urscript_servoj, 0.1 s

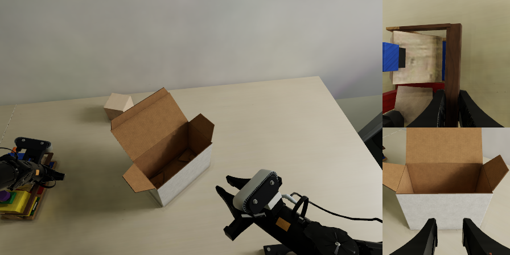R joints 74 41 -19 -64 34 80, 166 -127 248, 70 55 -46, 61 -79 -1, 29. L joints 11 99 -38 51 15 -28, 321 409 74, 38 28 -88, -10 -94 -34, 14. Camera 4 -34 723, 57 -5 -82, -9 -100 0
servoj([1.2873, 0.7156, -0.3267, -1.1132, 0.6004, 1.3887]) # right
rq_move(181) # right
servoj([0.2003, 1.7263, -0.6655, 0.8984, 0.2552, -0.4812]) # left
rq_move(220) # left

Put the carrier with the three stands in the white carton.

rq_move(179) # right
servoj([0.2206, 1.6992, -0.6621, 0.7898, 0.2378, -0.3580]) # left
rq_move(228) # left
